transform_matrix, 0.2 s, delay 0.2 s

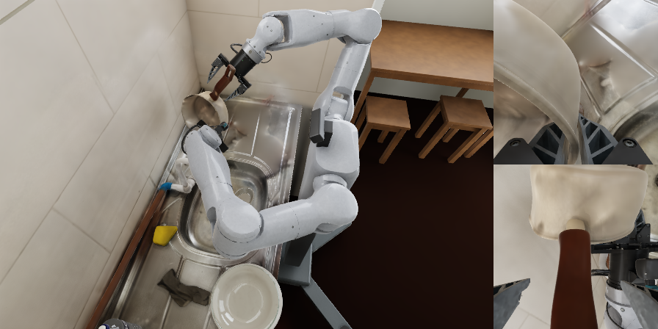R 400 -139 403, 61 46 -64, -79 39 -48, 82. L 418 -110 208, 9 -76 -64, -76 36 -54, 6. Camera 156 585 1024, 12 -57 -81, -98 -19 0
right matrix: -0.027 -0.790 0.612 0.400 -0.798 0.386 0.463 -0.139 -0.602 -0.477 -0.641 0.403; gripper: 0.082
left matrix: -0.648 -0.756 0.093 0.418 -0.533 0.362 -0.764 -0.110 0.544 -0.545 -0.638 0.208; gripper: 0.006

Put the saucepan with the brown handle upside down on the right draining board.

right matrix: -0.026 -0.790 0.612 0.401 -0.799 0.385 0.462 -0.138 -0.601 -0.477 -0.641 0.403; gripper: 0.026
left matrix: -0.648 -0.756 0.093 0.419 -0.533 0.363 -0.765 -0.110 0.544 -0.545 -0.638 0.208; gripper: 0.000
